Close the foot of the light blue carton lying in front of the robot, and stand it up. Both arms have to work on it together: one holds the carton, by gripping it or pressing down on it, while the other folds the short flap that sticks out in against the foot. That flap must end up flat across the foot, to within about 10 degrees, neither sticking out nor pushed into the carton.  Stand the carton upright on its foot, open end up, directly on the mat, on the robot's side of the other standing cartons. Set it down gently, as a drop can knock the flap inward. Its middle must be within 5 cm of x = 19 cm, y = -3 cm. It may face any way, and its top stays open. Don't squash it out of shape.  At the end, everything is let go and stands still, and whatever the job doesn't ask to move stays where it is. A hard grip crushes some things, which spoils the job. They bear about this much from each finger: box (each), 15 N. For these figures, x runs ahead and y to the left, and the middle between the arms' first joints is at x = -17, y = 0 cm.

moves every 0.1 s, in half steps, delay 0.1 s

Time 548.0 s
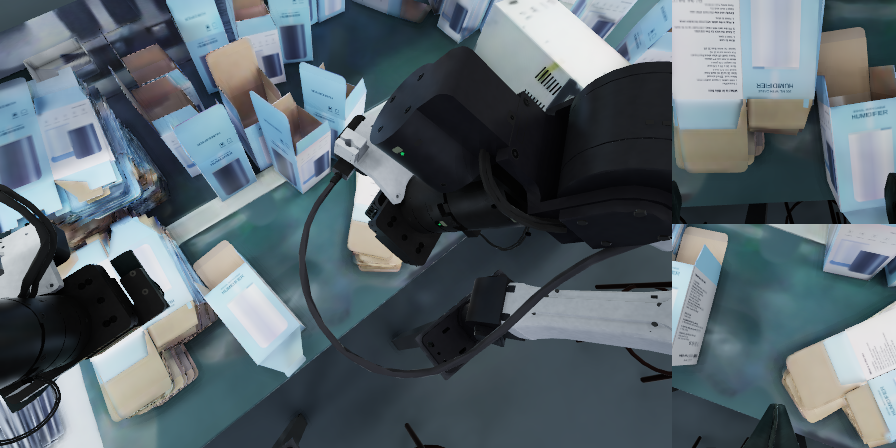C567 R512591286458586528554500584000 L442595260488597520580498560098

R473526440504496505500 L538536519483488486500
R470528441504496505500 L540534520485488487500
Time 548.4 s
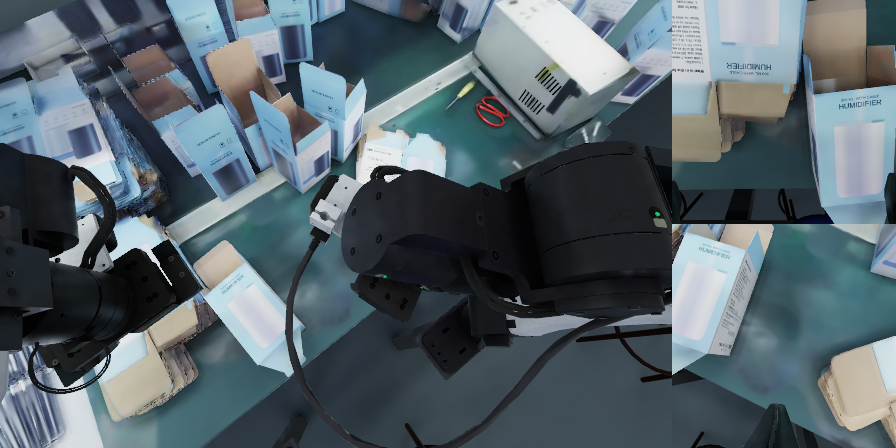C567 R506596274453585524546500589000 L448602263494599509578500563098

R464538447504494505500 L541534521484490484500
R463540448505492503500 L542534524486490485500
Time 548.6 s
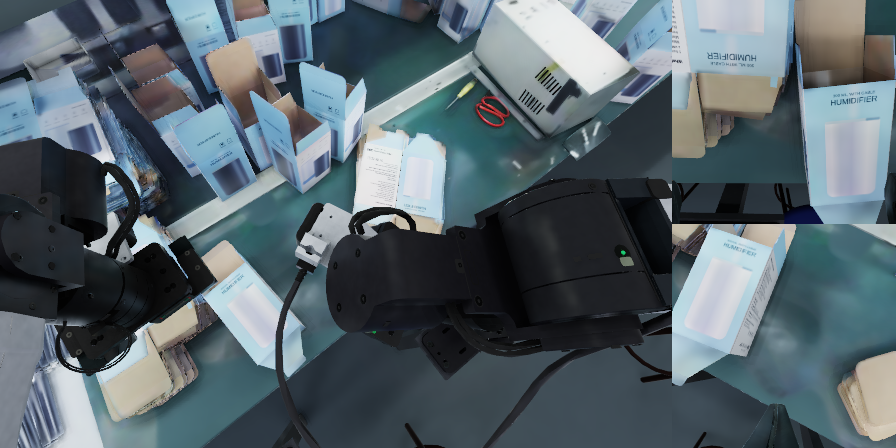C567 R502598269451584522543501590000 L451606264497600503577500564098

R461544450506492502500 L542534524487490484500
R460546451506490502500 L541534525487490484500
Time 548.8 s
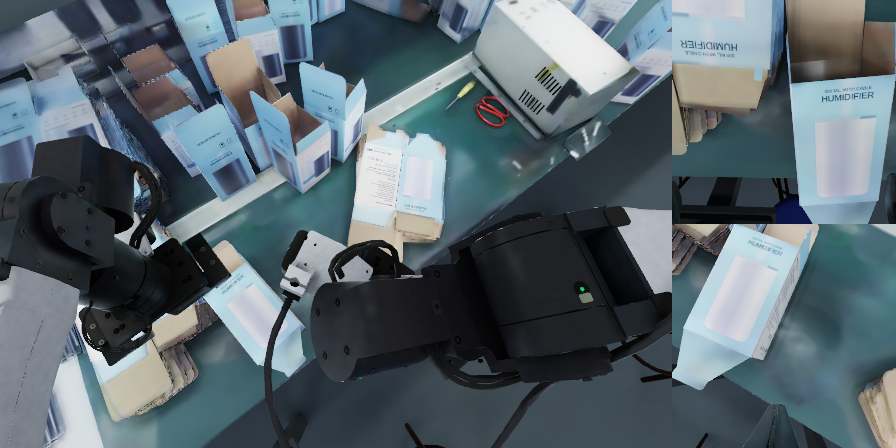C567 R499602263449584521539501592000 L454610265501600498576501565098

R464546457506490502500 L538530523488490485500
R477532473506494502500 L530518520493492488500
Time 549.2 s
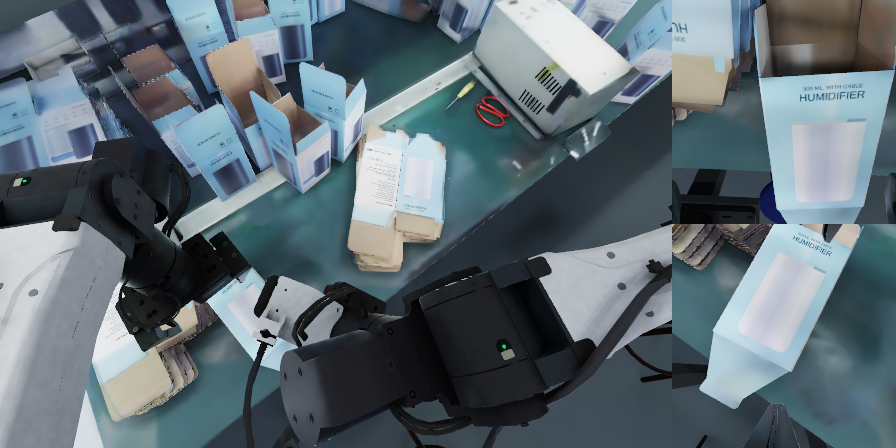C567 R492608256447583518533500594000 L459616267507599489575502566098

R481528482 L521514519497494491500
R485526487 L518512520498496492500
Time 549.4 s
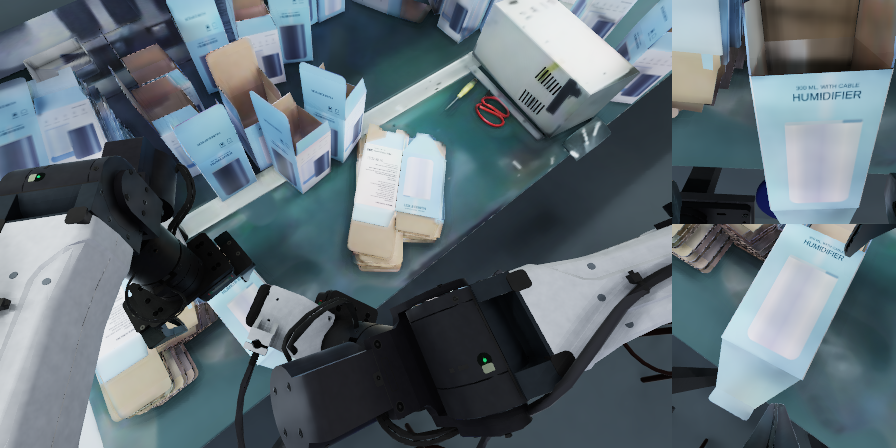C567 R490610254447583518533500595000 L460618267509599487574502567098

R488520489 L517506518500496493500
R490518491 L516504516499496494500
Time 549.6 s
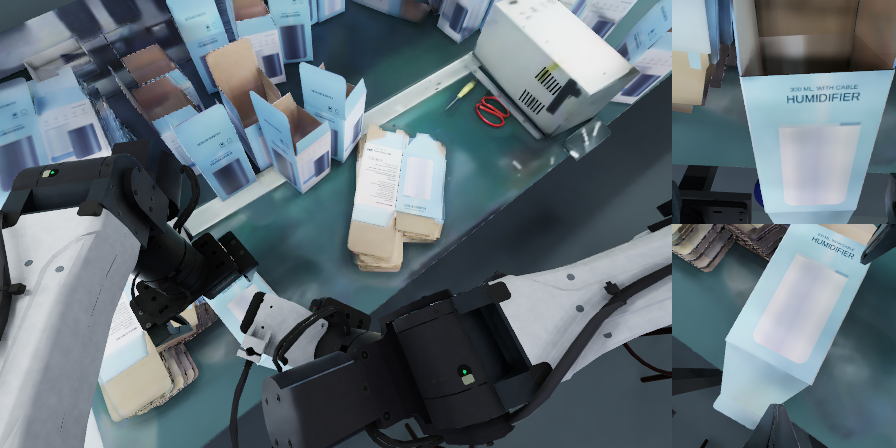C567 R489612253447583519533500594000 L461619268511598485574502567098

R491516492502500501500 L515504517499496494500
R491516492 L512504518501496496500
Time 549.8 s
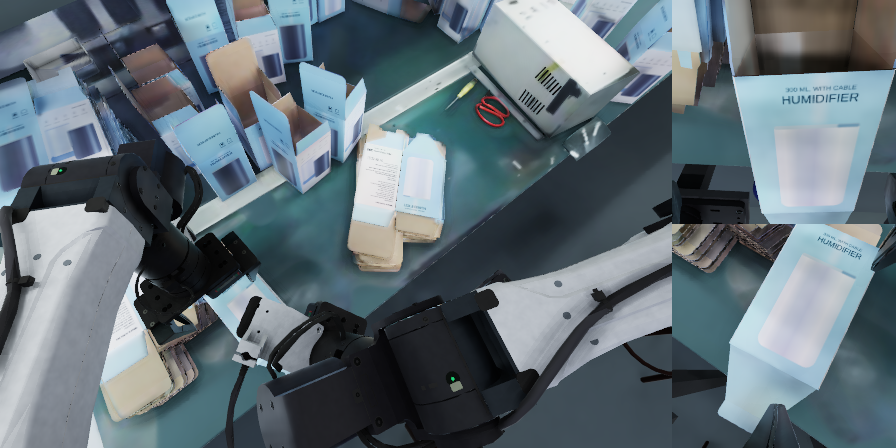C567 R487613252447583519533500594000 L462620268512598484574502567098

R492516490 L512502518501496496500
R495516489 L512502518
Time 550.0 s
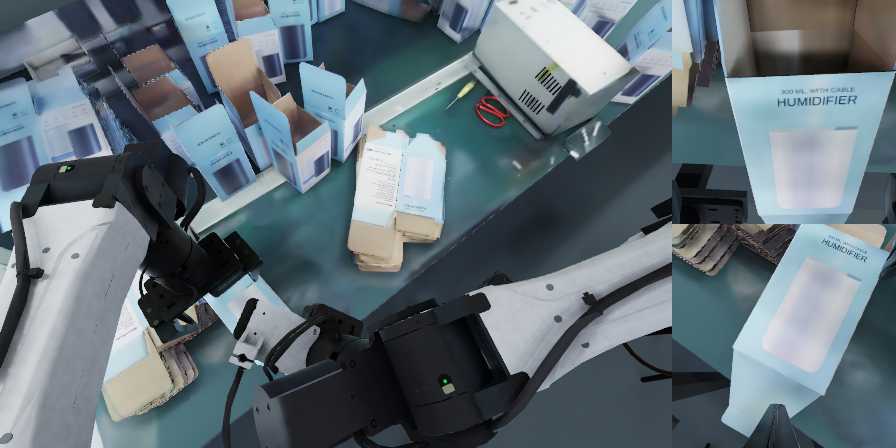C567 R486614252447583518533500594000 L462621268513598483574502568098

R497512493 L510500517
R501508496 L509496516
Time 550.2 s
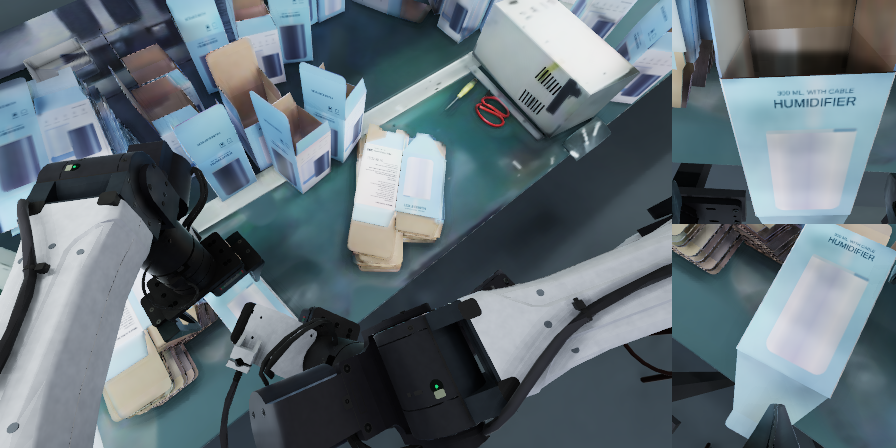C567 R486615251447583518533500595000 L463622268514597482574502568098

R501506498 L507494514
R501504498 L507494514
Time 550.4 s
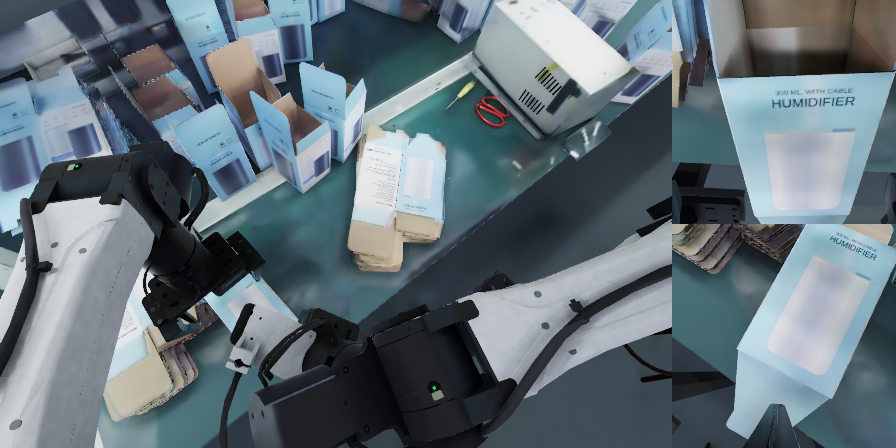C567 R486615251447583518533500595000 L463622268514597482573502568098

R501504498 L506494516
R501504498 L506494516
R500504500 L504496512
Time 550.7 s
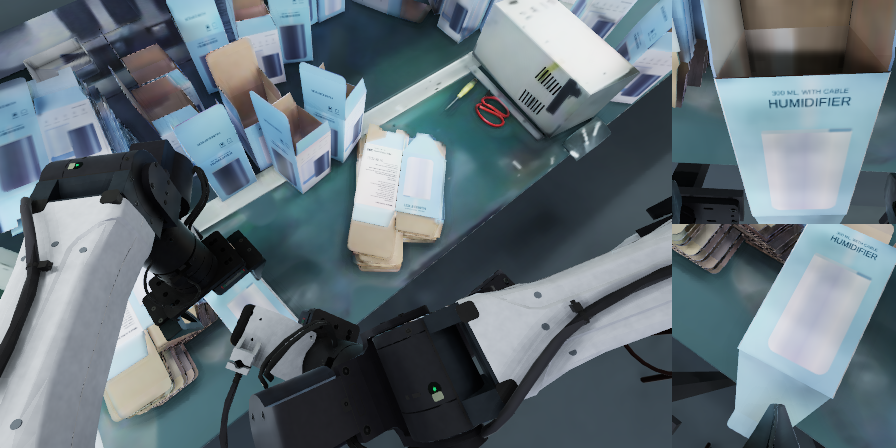C567 R486615251447583518532500595000 L463621269514597482573502568098

L503498507
L502498504
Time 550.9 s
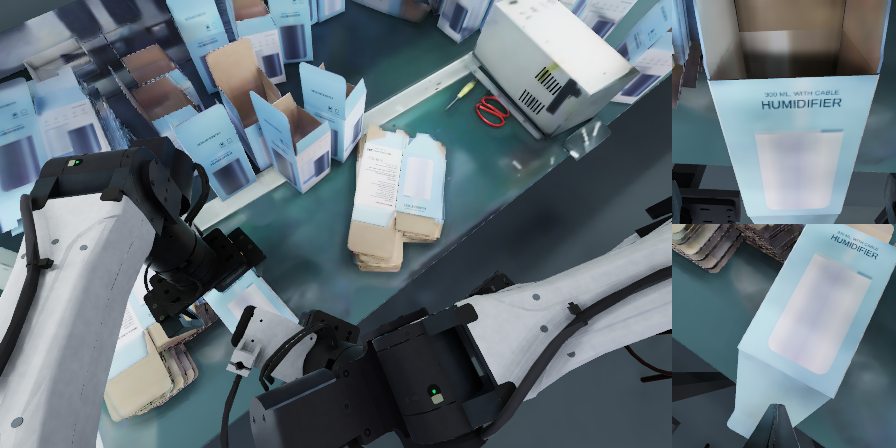C567 R486615251447583519533499595000 L463621270515597483573501569098

hold
hold
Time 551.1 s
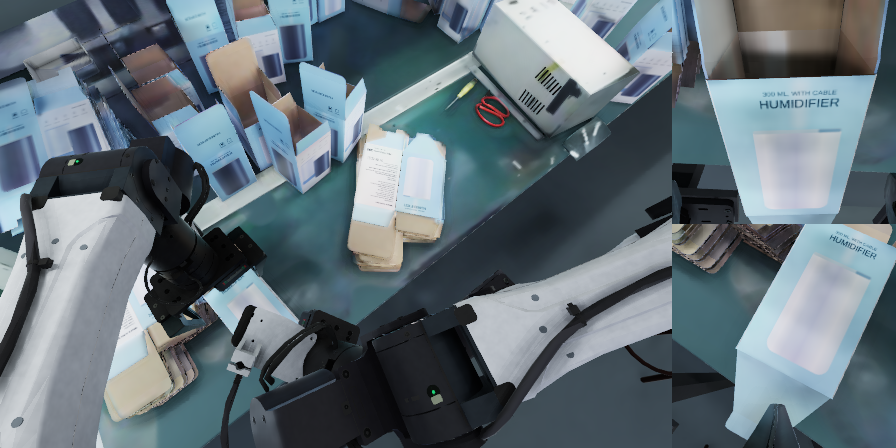C567 R486615251447582519533499594000 L464621270515597483573501569098

hold
hold
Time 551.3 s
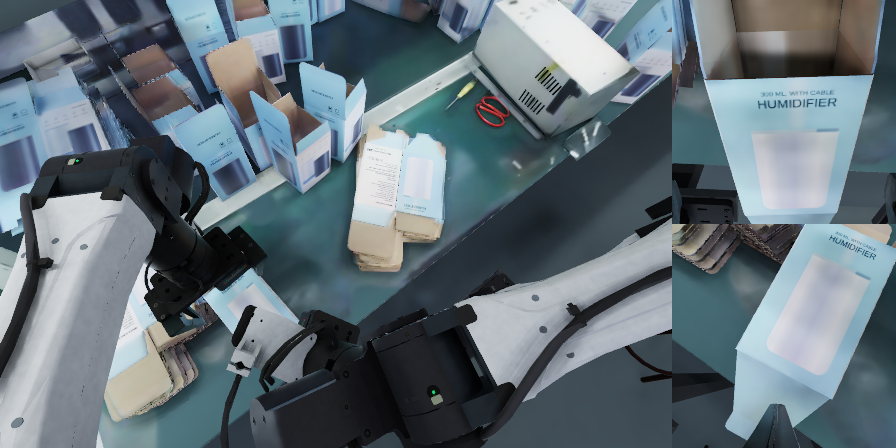C567 R486615251447582519533499594000 L464621270515597483572501569098

R499508497500498500509 L511524495
R497514498 L519544489
R498514499 L521548476
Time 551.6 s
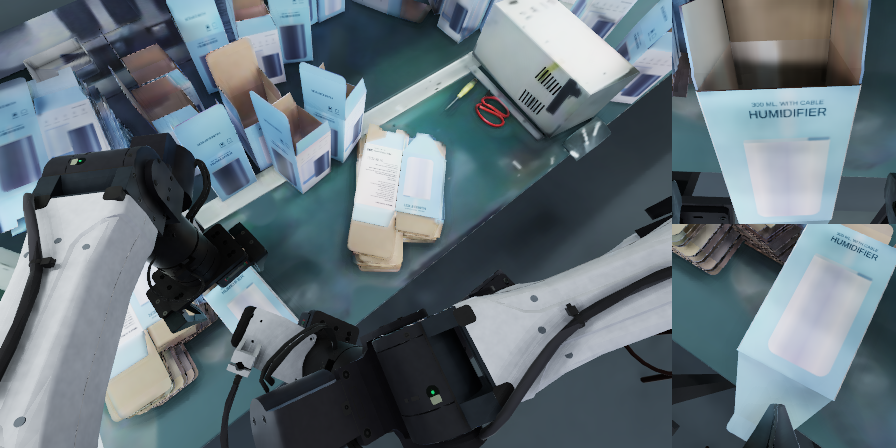C567 R485616251446582519533499594000 L464623272514598486573499569098

R498512499 L517544468491498499500
R498510499 L511536473
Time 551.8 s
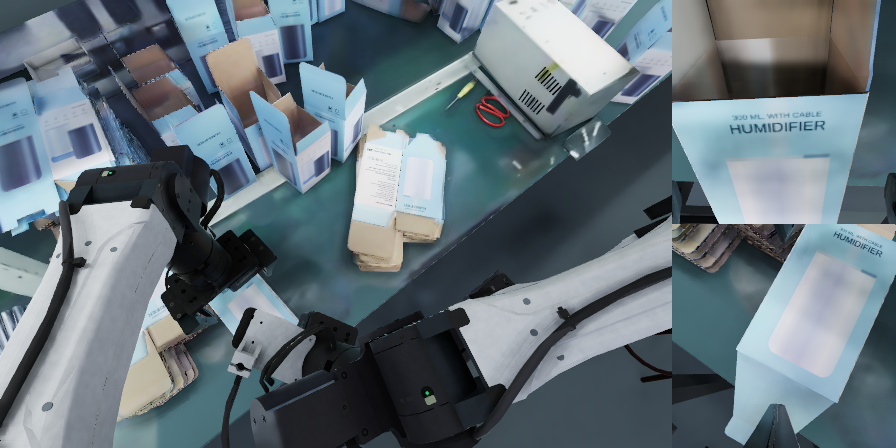C567 R485617251446582519533499594000 L466627271515598485573500568098

R498510499 L508534474
R498508499 L506530473
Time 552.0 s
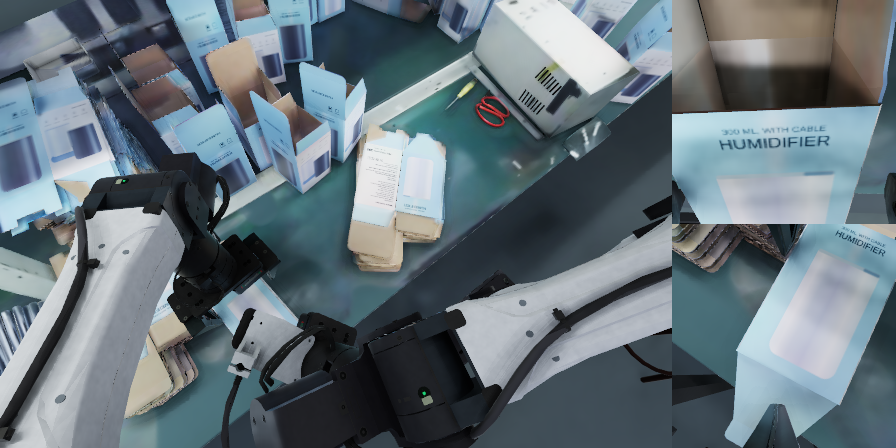C567 R485618251446582519533499594000 L467630271515598485573500569098

R498506499 L505524475
L504516476
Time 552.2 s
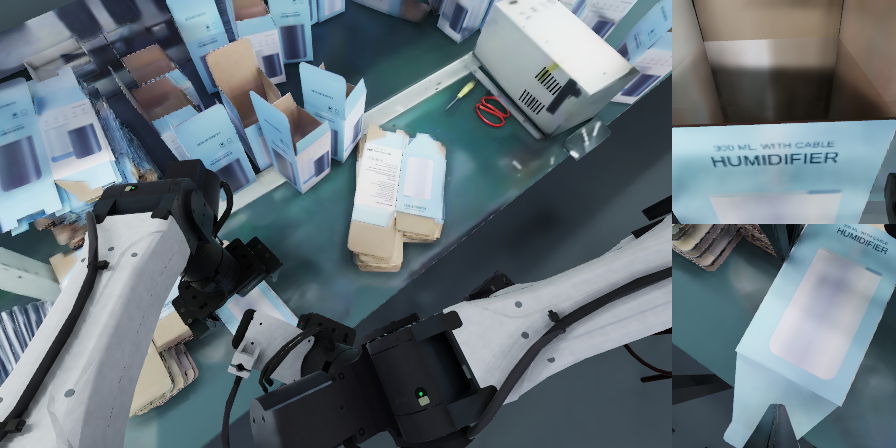C567 R485619250446582519533499594000 L467633270515598485572500569098

R498506499501496498500 L505514479
R498508499 L503516481
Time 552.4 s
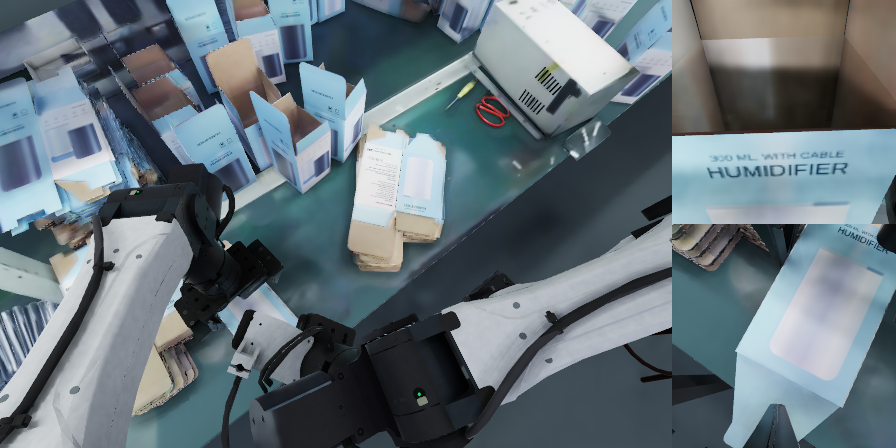C567 R485619250446582519533499594000 L467634270515598484572500569098

R498510499 L505518479
R498510499 L504520476
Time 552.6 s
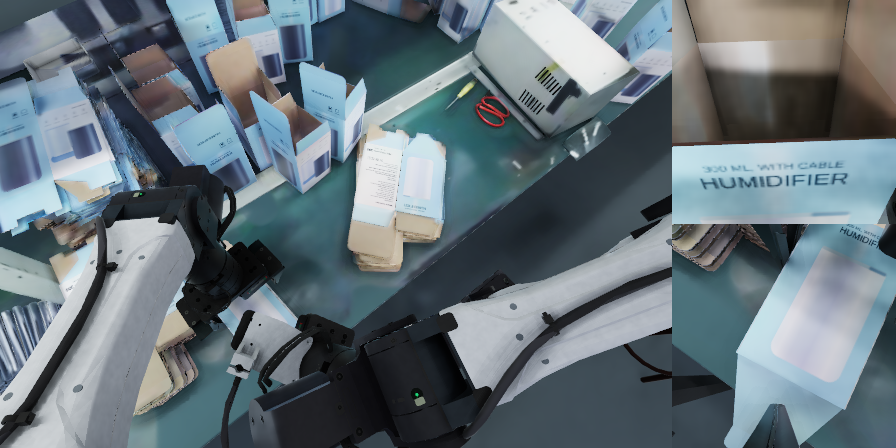C567 R484620250446582519533499594000 L467635270515598485572500569098

R499508497 L506516477
R499506497 L503512478496500499495
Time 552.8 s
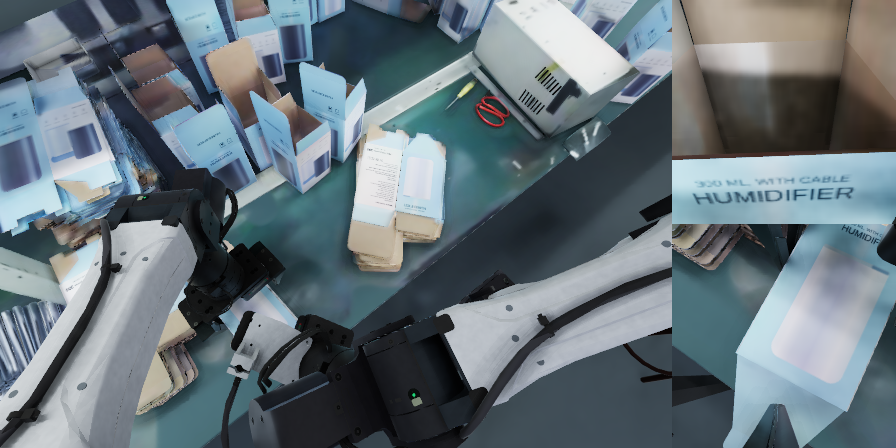C567 R484620250446582519533499595000 L468636269515598485572500569098

R501502498 L502508479496500499495
L502506479496500499495
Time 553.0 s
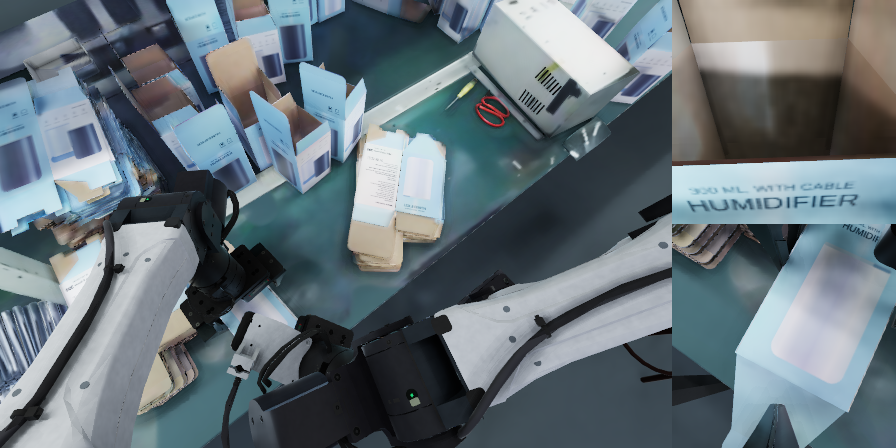C567 R484621250447582519533499595000 L468636269515598485572500569095

L502506479496500499495
L502506479496500499495
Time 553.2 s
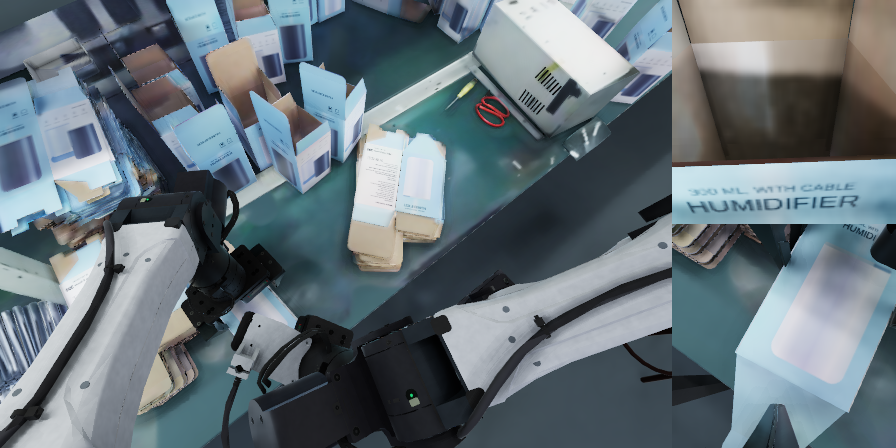C567 R484621250447582519533499595000 L468637269515598485572500569092

L500502486498500499495
L500496493500500500495
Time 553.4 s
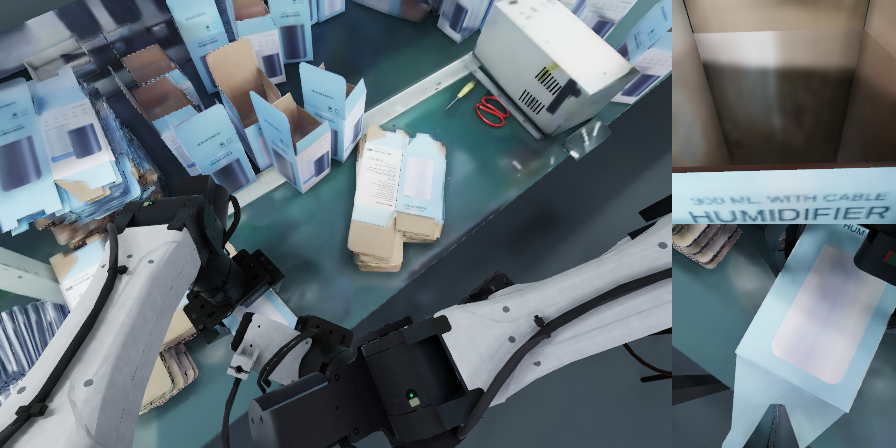C567 R484621250447582519532499595000 L468638267515597483572501569088

L499494497503500499495
L500494500503500499495
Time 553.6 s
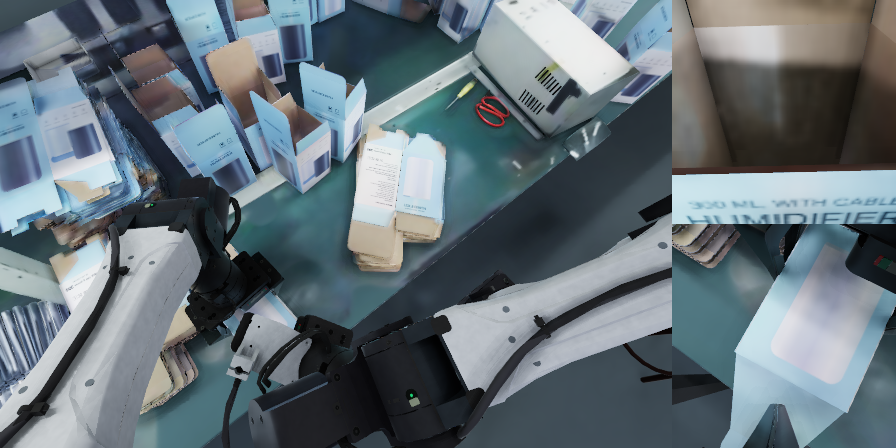C567 R484621250447582519532498595000 L468638267515597482572501569084

L500496500
hold
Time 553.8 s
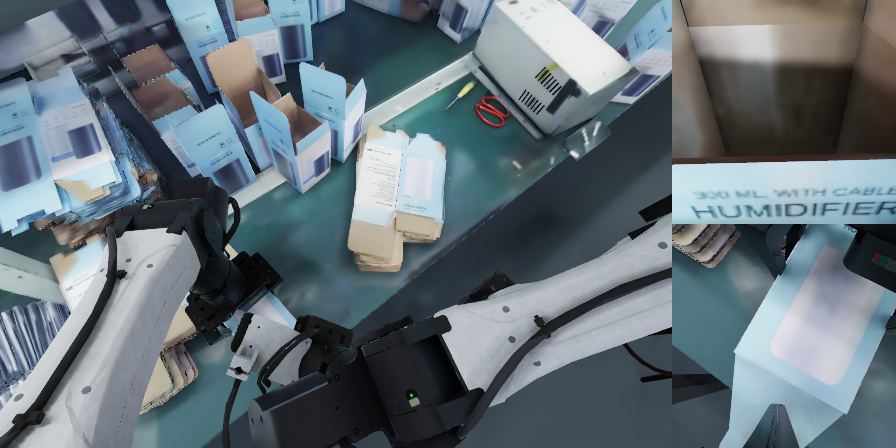C567 R484621250447582519531498595000 L468637267515597483572501569083

hold
hold
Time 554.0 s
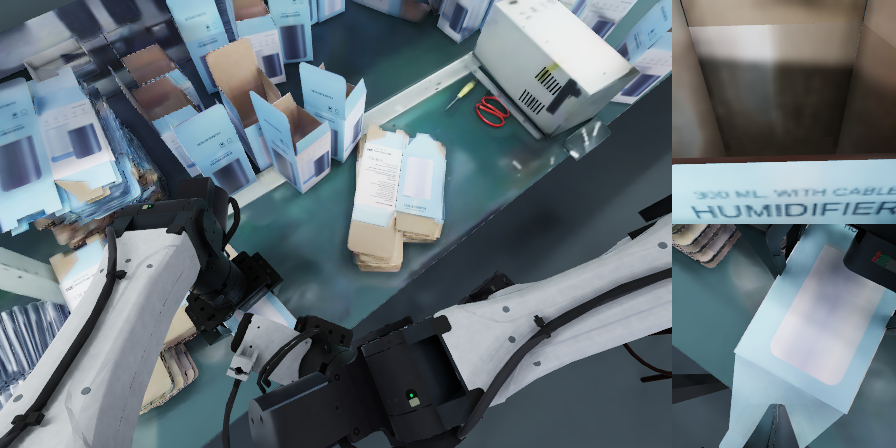C567 R484621250447582519531498595000 L468637267515597483572501569083

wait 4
R506514494
R512528486501500503500
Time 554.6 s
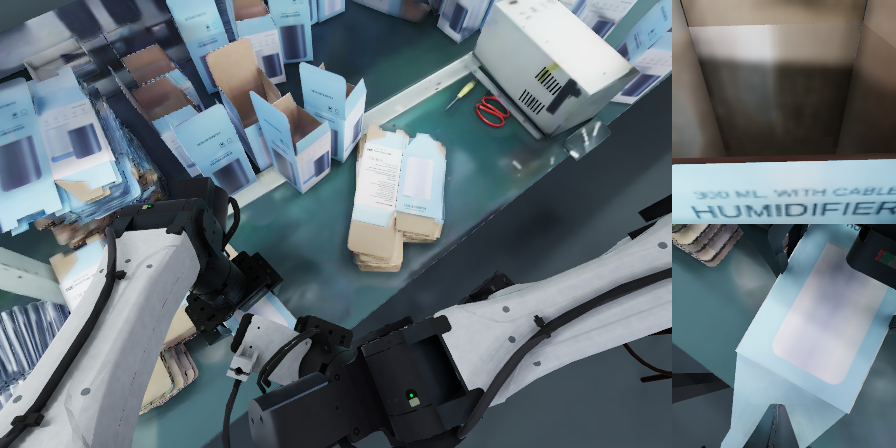C567 R484621250447583519531498595000 L468637267515597483572501569083

R514538483502500511500
R512538489505502518500
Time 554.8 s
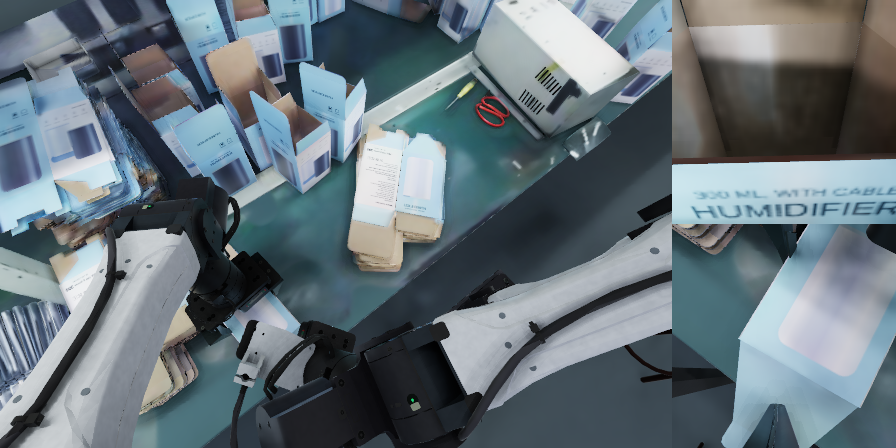C567 R486625248446583517529499596000 L468637267515597483572501569083

R505536503509506526500
R498532513511508529500
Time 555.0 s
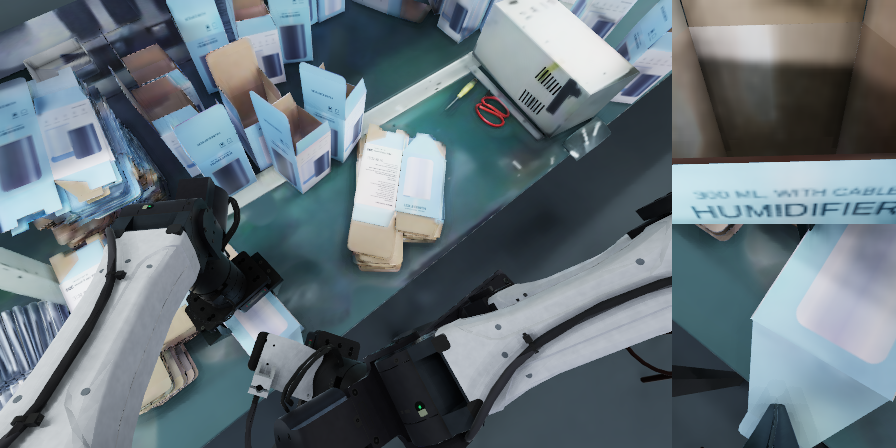C567 R487629246442580516527500596000 L468637267515597483572500569083

R498518518510510521500
R495512525511510519500
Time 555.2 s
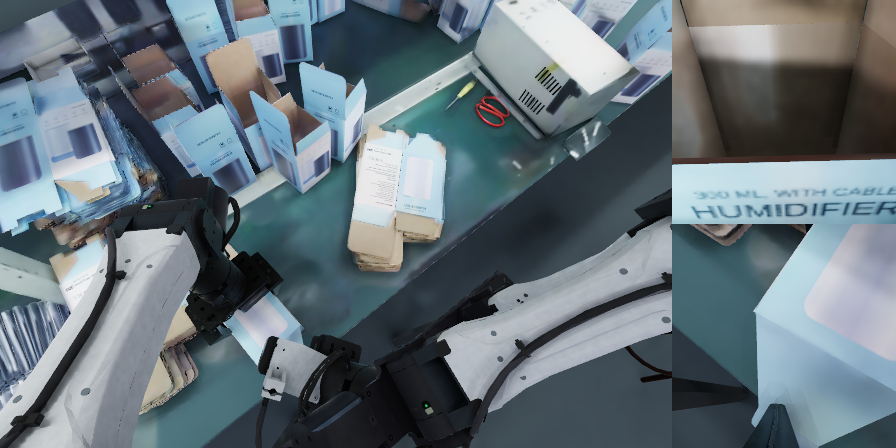C567 R487633246437575518527500596000 L468637267515597483572500569083

R484506523509508523500
R488510525509506518500
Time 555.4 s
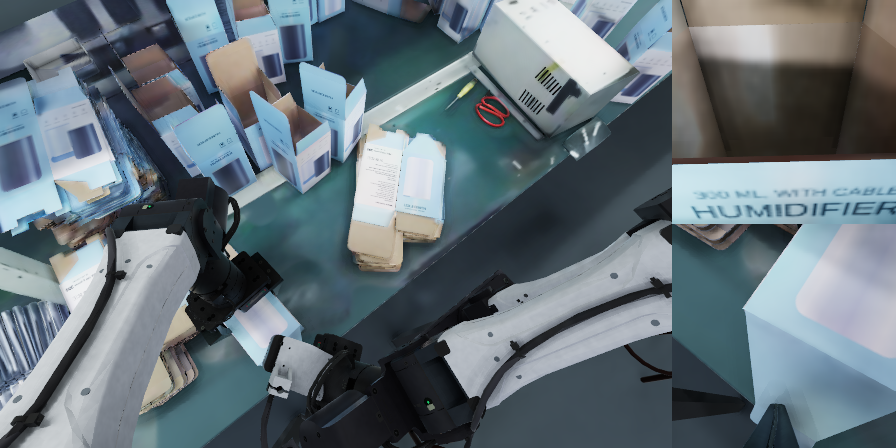C567 R486634246434573519528501596000 L468637267515597483572500569083

R493512524511506512500
R492510526510506509500
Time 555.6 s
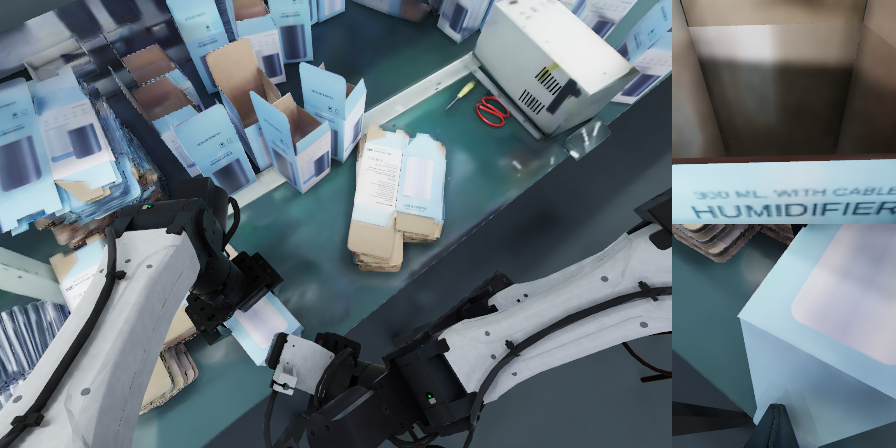C567 R485635247429568519529503596000 L468637267515597483572500569083

R489510527510506509500
R489508527512506508500
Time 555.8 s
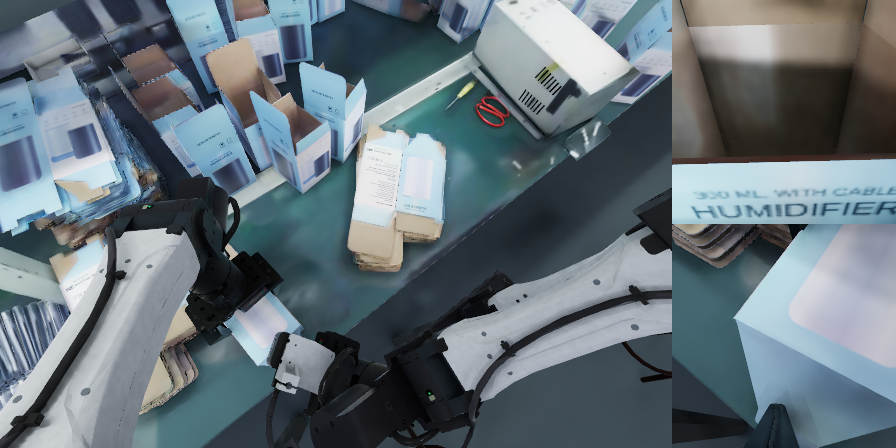C567 R485636247427566520528503596000 L468637267515597483572500569083

R491508528509506504500
R491506530509506501500
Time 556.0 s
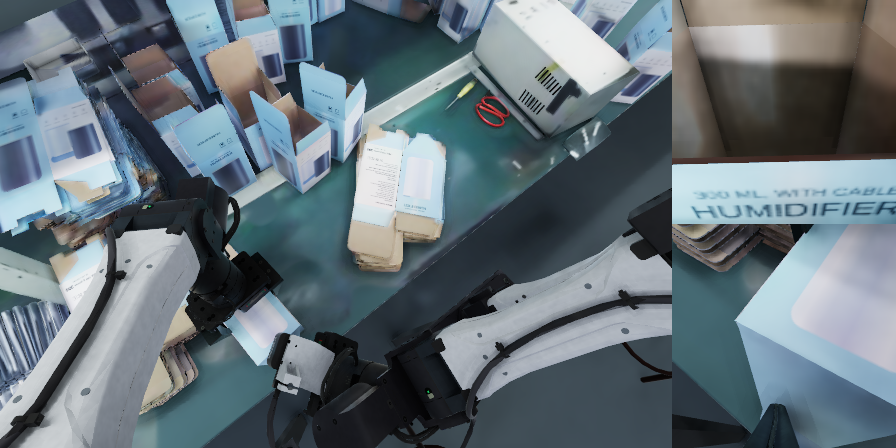C567 R484636248425563520528502596000 L468637267515597483572500569083

R492504526507506500500
R494504520506506499500
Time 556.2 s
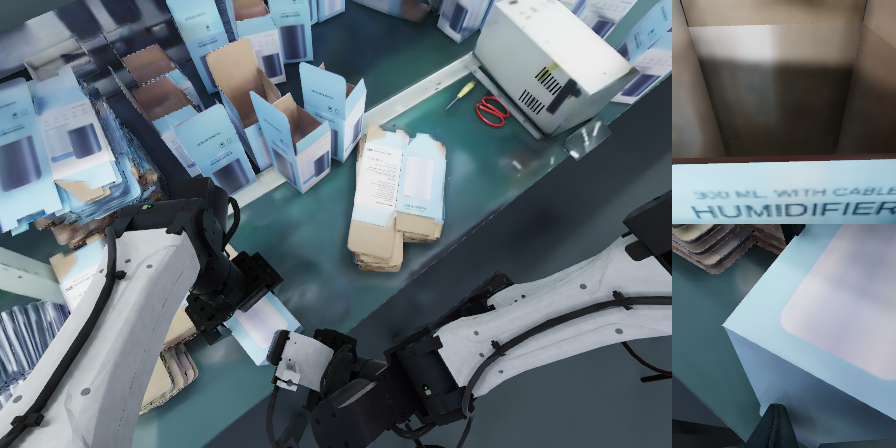C567 R483637249425563521528501596000 L468637267515597483572500569083

R496502517504506501500
R494500515503506502500
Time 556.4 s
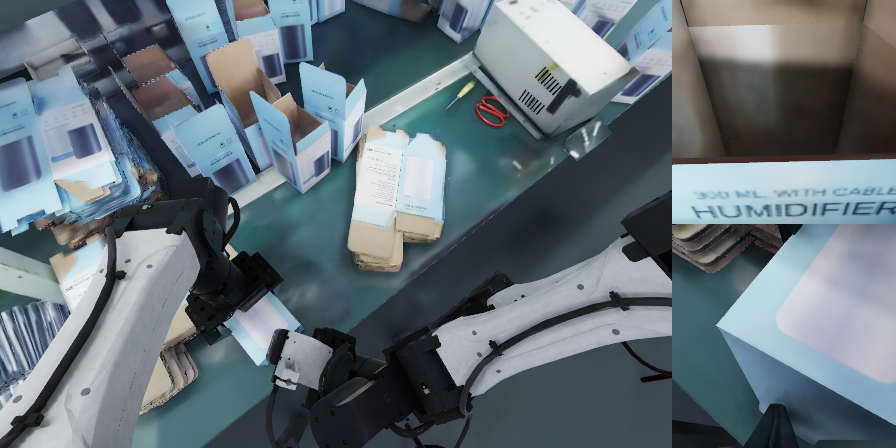C567 R483637249425563522528500596000 L468637267515597483572500569083

R494500515503506502500
R497500515504506501500
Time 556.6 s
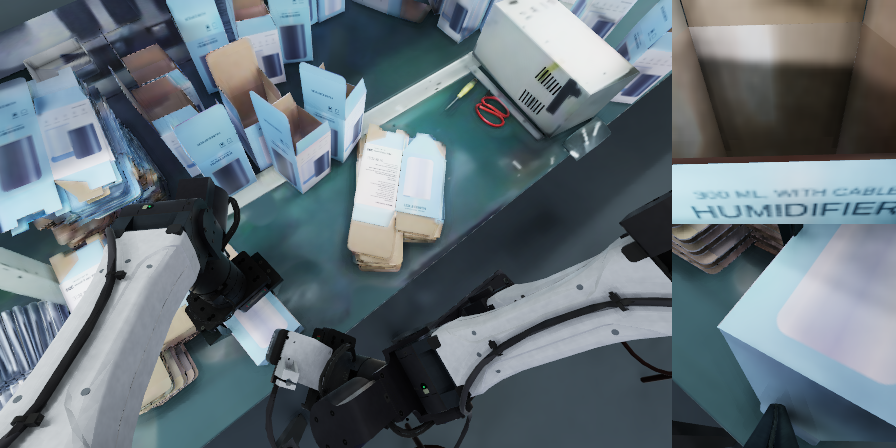C567 R483637249425563522528500596000 L468637267515597483572500569083

R498500513503504499500
R498498511
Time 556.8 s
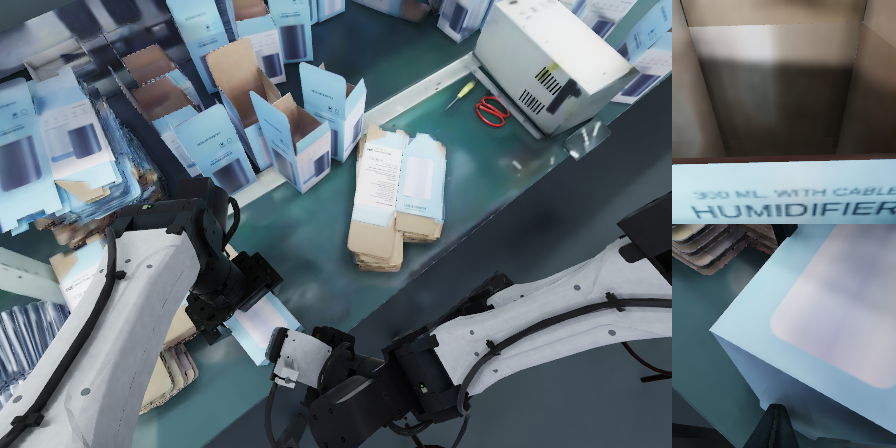C567 R483637250425562523529500596000 L468637267515597483572500569083

R498498506
hold
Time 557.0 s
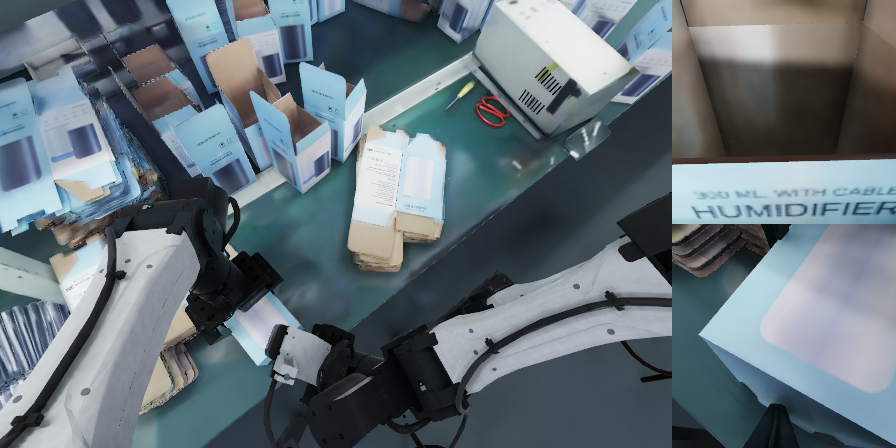C567 R483637251426562524530499595000 L468637267515597483572500569083

hold
hold
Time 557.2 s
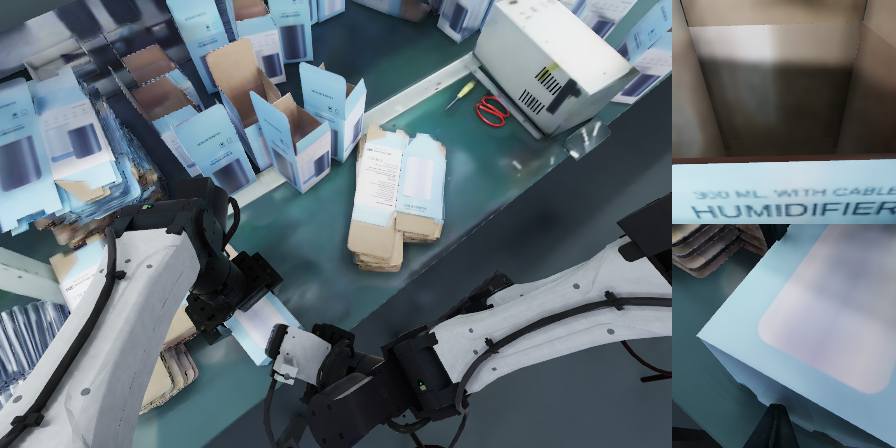C567 R483637251426562524530499595000 L468637267515597483572500569083

R526486491
R548470482
R550458476497502505500
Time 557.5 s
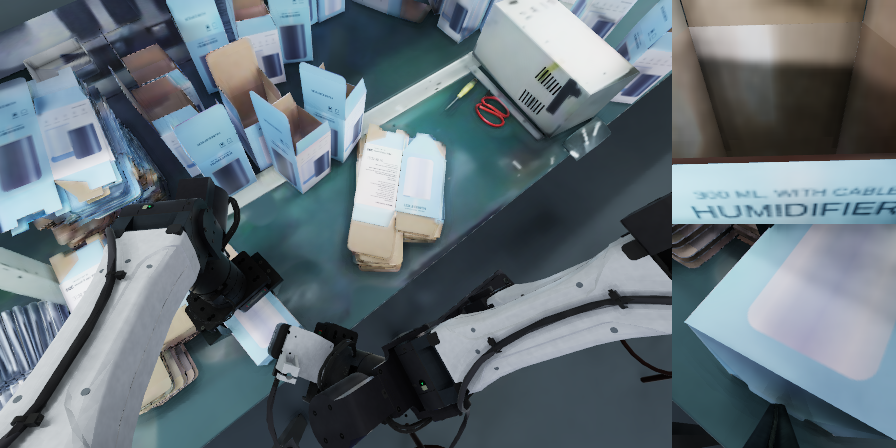C567 R485637252428564525530496595000 L468637267515597483572500569083

R547452495492504509500 L500482500508502506495
R550454522491506506500 L499462502515504510509
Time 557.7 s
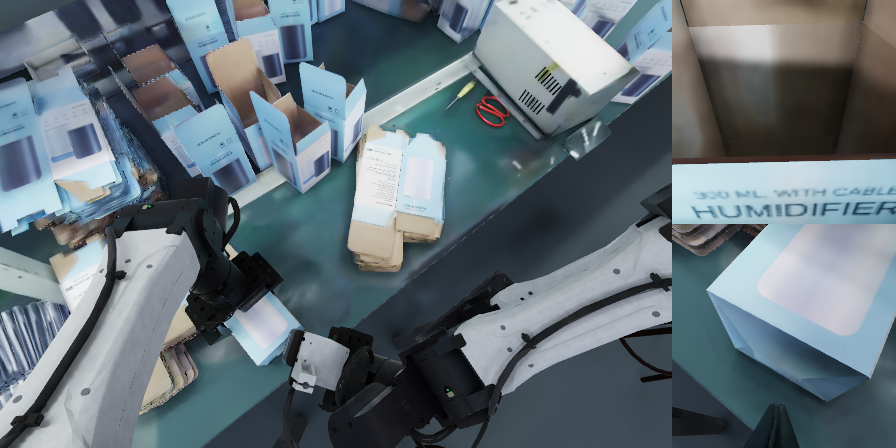C567 R490635251428565525529495596000 L468637267515597484572500569083

R543456526491504506500 L498458503518504512500
R543464534492502502500 L497462505522506517500
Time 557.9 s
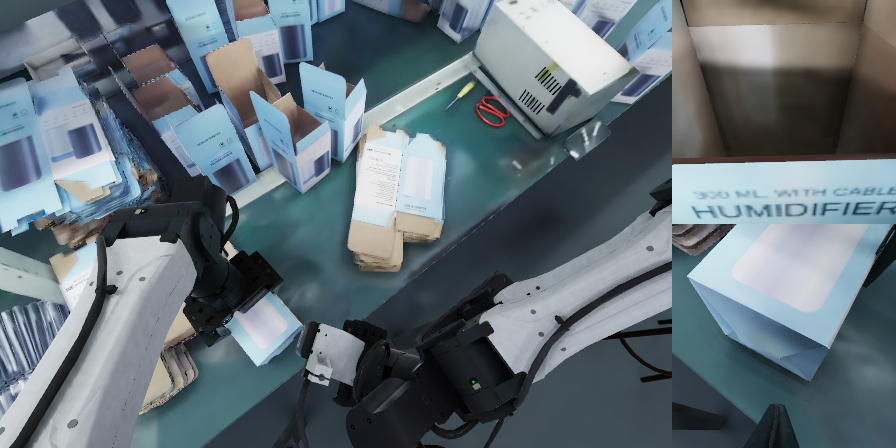C567 R495631253428564525530496595000 L469633267514598489573497568083

R547472544493502496500 L495470504523506520500
R542476541492500494500 L494476501521504522500
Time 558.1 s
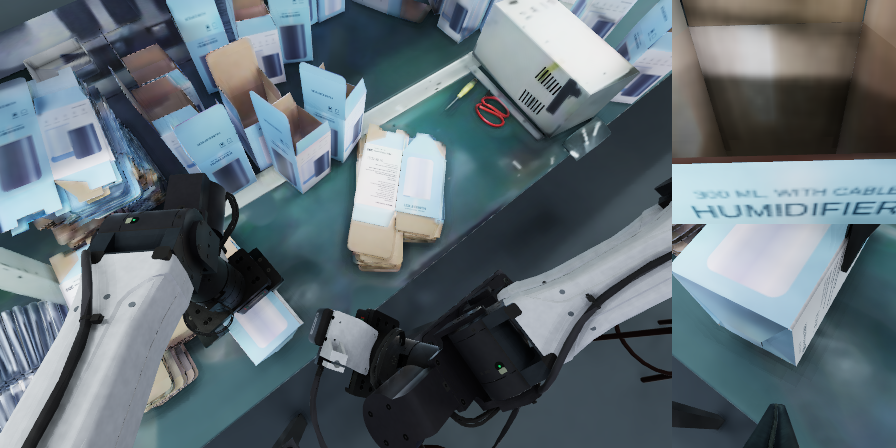C567 R499628257429565527532496595000 L469630268511599496575494566083

R540474537491496496500 L494476506523502523500
R542474538491492492500 L493476510525502524500
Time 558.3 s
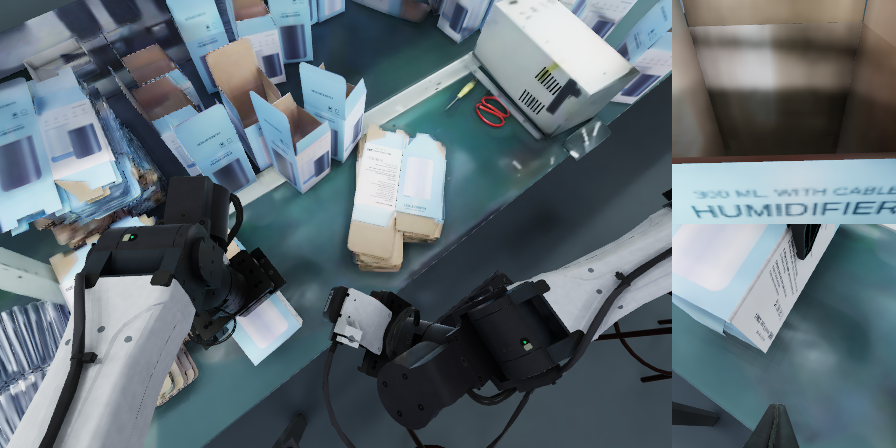C567 R502626261430565528534497594000 L469628268508600502576493564083

R538472530492490494500 L493478510520502523500
R534464525491486496500 L493482514522502525500
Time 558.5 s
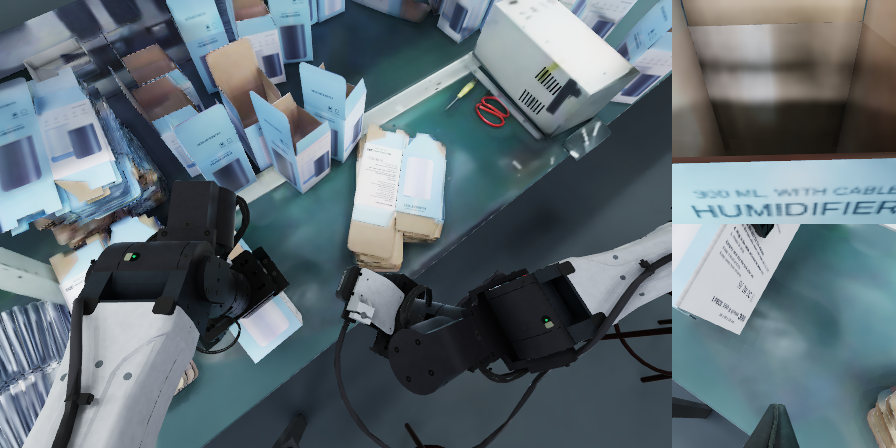C567 R508625268433568530537496593000 L470625270502599512578491562083

R534456528489486498500 L494486523526500525500
R528450523490484500500 L495490521523500523500
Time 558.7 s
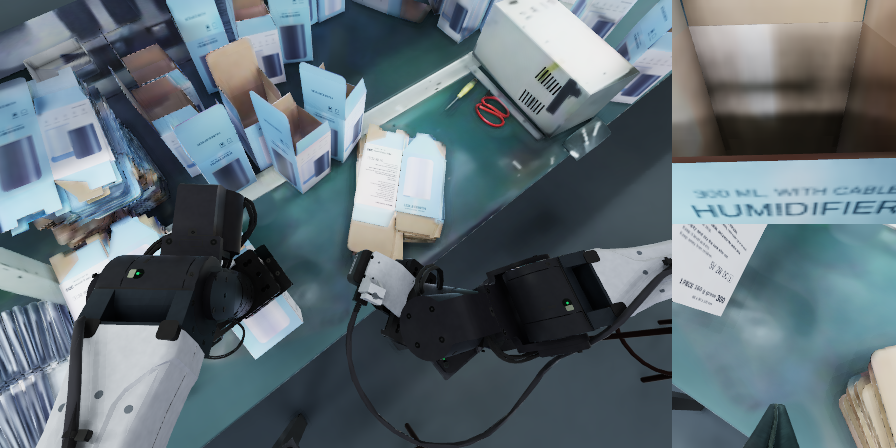C567 R512624273436571530539496592000 L470623271498598520580490559083

R527448518490480500500 L494492523522500525500
R530450520491476499500 L494496527524500526500
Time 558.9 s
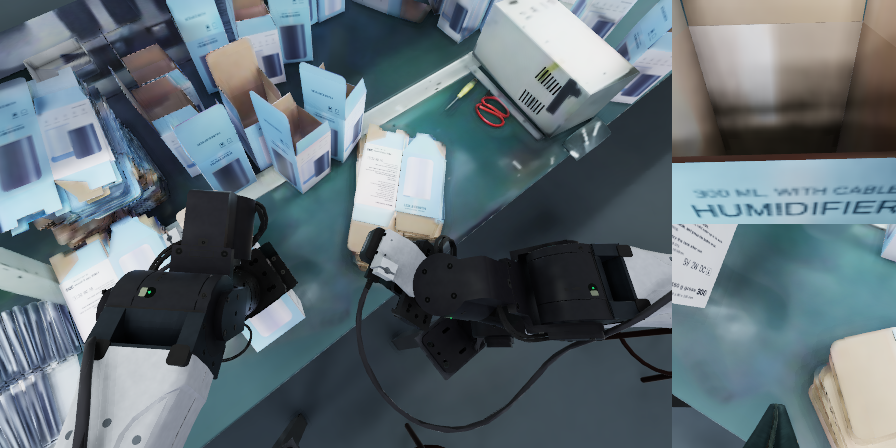C567 R516622278439573531541496591000 L471622274494596528581489557083

R526450515493476503500 L493500524522500525500
R521446512494470506500 L490500525524498526500
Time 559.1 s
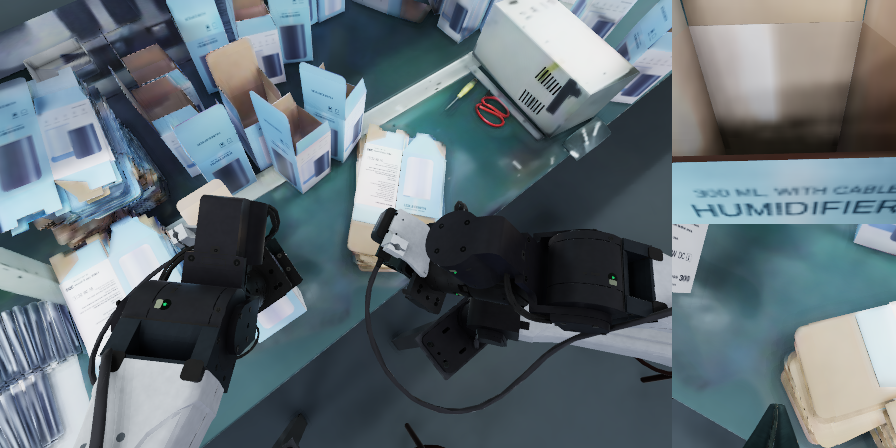C567 R521620283443576532545496589000 L472621276490593535583489555083

R522442515496466507500 L490498529526498525500
R512444515499466509500 L488498525523500523500
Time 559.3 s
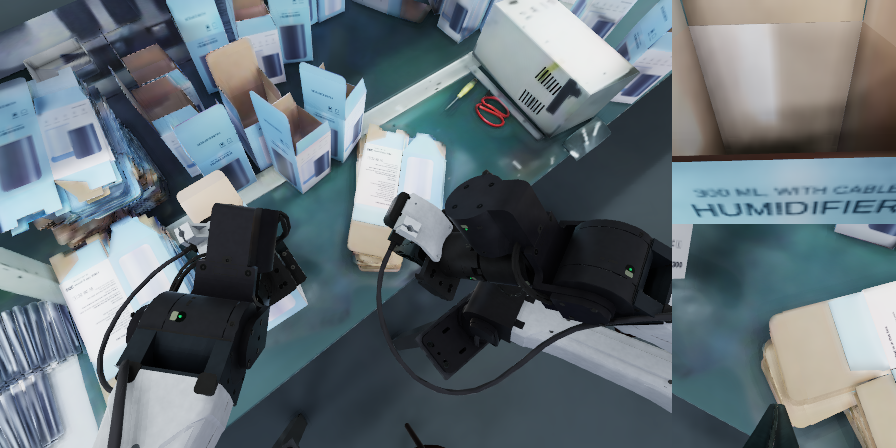C567 R526618287446578531547497588000 L472621279486589543584488553083

R507442519502462511500 L486500524524500526500
R509440526502464511500 L488500528525502527500
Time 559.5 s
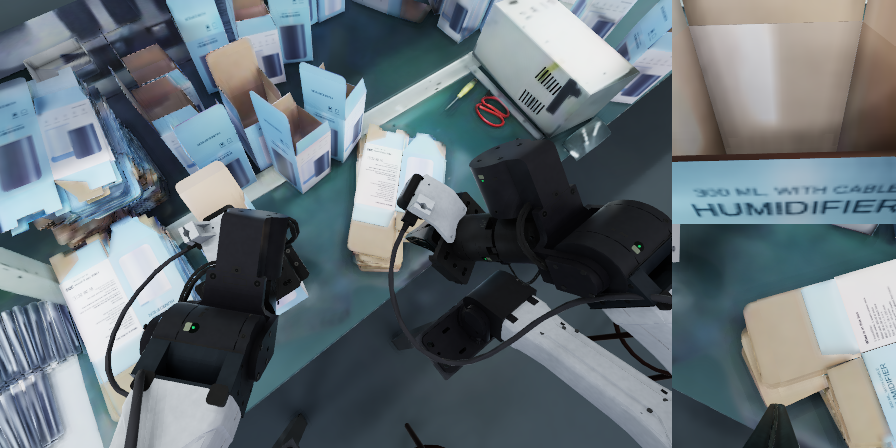C567 R530617290448580529547498588000 L472621281483586548585487552083

R508440532507468512500 L489502524521502526500
R490450518513468513500 L487502527523502530500
